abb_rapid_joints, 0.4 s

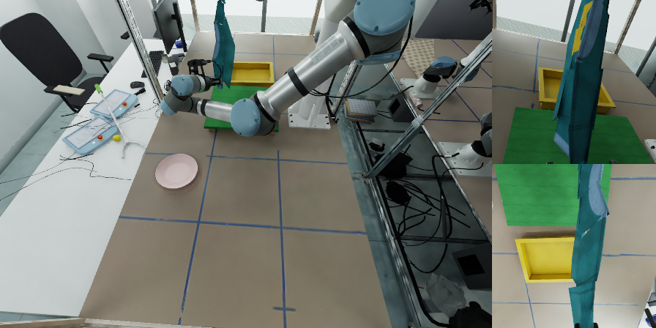R joints 58 15 66 -163 104 -56, 543 -68 674, -1 -47 -88, 100 -1 0, 12. L joints -64 -145 -46 -220 -161 -53, 574 171 349, -26 -83 -49, -96 15 25, 54. Camera 367 1124 995, 2 -57 -82, -100 -5 1
T_ROB_R: MoveAbsJ [57.5,14.8,66.4,-162.8,104.2,-56.1], vmax, fine, tool0;
T_ROB_R: g_MoveTo 11.7;
T_ROB_L: MoveAbsJ [-63.5,-144.6,-45.5,-220.4,-161.3,-53.1], vmax, fine, tool0;
T_ROB_L: g_MoveTo 53.8;

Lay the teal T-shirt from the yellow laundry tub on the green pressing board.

T_ROB_R: g_MoveTo 0.3;
T_ROB_L: MoveAbsJ [-59.3,-146.2,-42.0,-218.7,-158.7,-49.3], vmax, fine, tool0;
T_ROB_L: g_MoveTo 49.7;
